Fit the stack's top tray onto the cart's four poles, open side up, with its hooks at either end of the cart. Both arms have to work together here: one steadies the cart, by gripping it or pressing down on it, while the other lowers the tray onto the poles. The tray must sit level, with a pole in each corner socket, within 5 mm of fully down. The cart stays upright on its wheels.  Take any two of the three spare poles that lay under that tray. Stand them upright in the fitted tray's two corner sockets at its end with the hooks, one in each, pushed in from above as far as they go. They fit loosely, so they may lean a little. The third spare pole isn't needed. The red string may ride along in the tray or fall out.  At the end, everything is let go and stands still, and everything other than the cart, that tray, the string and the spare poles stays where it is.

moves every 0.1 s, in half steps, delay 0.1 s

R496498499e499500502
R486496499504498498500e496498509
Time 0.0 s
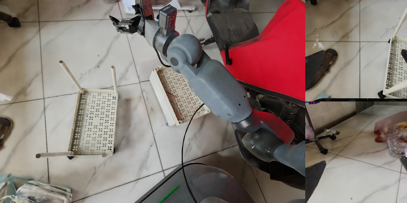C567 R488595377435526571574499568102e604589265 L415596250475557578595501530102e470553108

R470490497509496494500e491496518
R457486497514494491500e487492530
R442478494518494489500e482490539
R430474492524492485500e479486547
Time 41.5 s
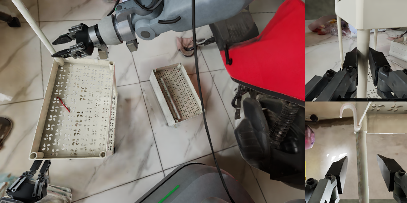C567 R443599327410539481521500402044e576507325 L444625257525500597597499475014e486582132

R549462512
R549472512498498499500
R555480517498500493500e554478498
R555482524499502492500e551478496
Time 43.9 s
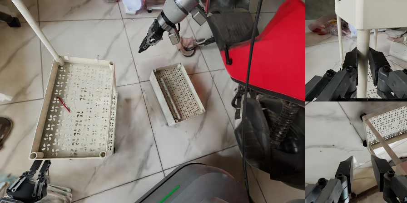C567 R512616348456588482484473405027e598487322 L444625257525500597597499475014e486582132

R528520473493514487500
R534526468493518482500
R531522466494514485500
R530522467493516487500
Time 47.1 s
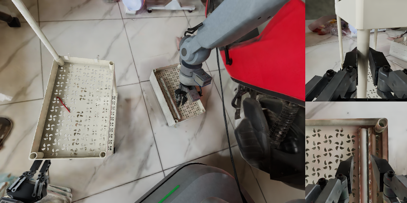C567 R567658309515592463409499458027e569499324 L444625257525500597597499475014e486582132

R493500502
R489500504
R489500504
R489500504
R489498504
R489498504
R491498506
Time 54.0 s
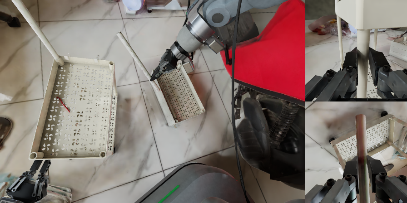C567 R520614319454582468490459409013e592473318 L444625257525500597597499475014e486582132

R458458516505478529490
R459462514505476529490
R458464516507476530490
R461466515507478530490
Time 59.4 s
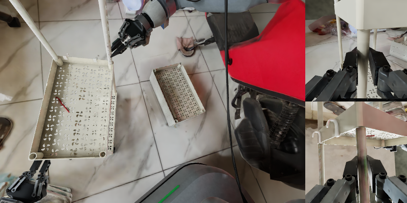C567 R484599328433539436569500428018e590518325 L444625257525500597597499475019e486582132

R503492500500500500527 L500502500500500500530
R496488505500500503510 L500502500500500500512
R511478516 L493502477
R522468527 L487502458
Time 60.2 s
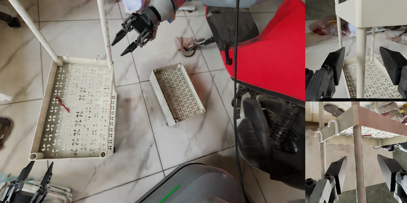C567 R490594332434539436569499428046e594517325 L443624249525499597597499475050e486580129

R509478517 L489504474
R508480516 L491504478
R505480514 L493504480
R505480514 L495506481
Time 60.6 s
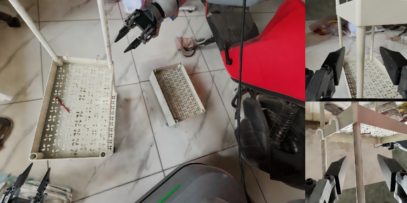C567 R492593334434539436569499428046e595517324 L442624245525499597597499475050e486579127

R505480514 L493506482
R505480514 L493504482
R502484511e511508498 L493504487
R500486507e510508497 L496504492
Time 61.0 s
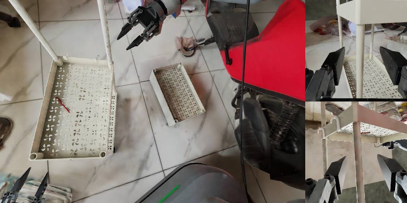C567 R493591335434540436570499428046e596517324 L441625243525499597597499475050e486578127

R498488503 L498502496
R498490503 L498502496
R496490502 L497502498
R496490502 L497502498
R497492500 L497502498
R497492500 L497502498
R497492500 L497502498
R498492503
R498492503
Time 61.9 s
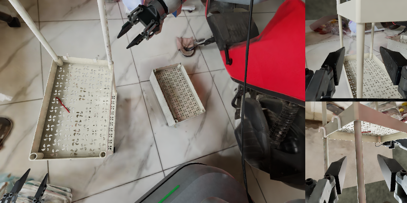C567 R493590336434539436569500428046e597518324 L441625242525499597597499475050e486578126

R499494502
R499496502
R499496502
R499496502
R499496502
R499496502
R499496502
R499496502
R499496502
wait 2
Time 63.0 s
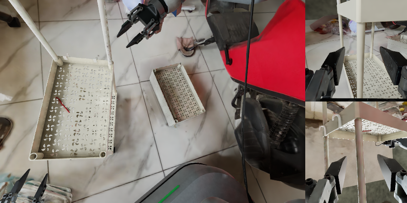C567 R493590336433539436569500428046e597518324 L441625242525500597597499475050e486578126

hold
hold
hold
hold
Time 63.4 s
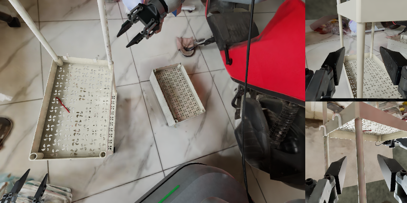C567 R493590336433539436569500428046e597518324 L441625242525500597597499475050e486578126

hold
hold
hold
hold
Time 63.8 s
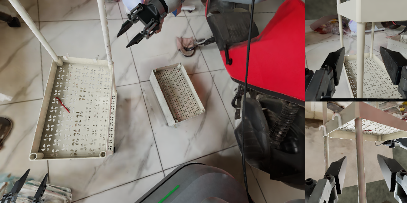C567 R493590336433539436569500428046e597518324 L441625242525500597597499475050e486578126

hold
hold
hold
hold
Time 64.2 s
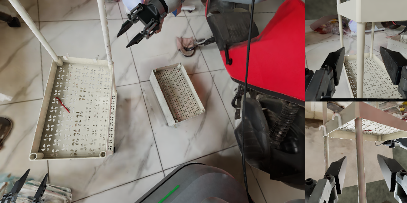C567 R493590336433539436569500428046e597518324 L441625242525500597597499475050e486578126

done
